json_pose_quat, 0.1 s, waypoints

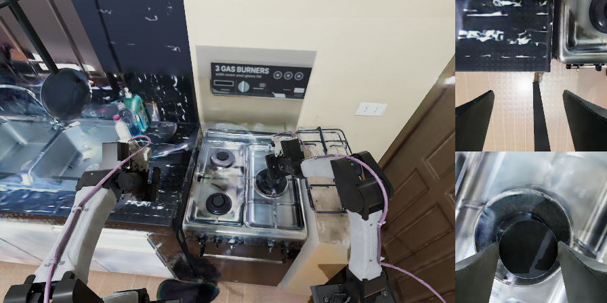R 491 -183 11, 68 21 -70, 26 -97 -3, 65. L 307 301 189, 56 -9 -82, -17 -98 -1, 75. Camera -114 51 821, 67 -3 -74, -8 -100 -3
{"right": {"position": [0.491, -0.183, 0.011], "rotation": [0.065, -0.916, -0.114, -0.380], "gripper": 0.065}, "left": {"position": [0.307, 0.301, 0.189], "rotation": [0.022, 0.951, -0.084, 0.297], "gripper": 0.075}}

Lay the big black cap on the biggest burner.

{"right": {"position": [0.484, -0.178, 0.009], "rotation": [0.067, -0.916, -0.124, -0.376], "gripper": 0.055}, "left": {"rotation": [0.023, 0.950, -0.084, 0.300], "gripper": 0.076}}
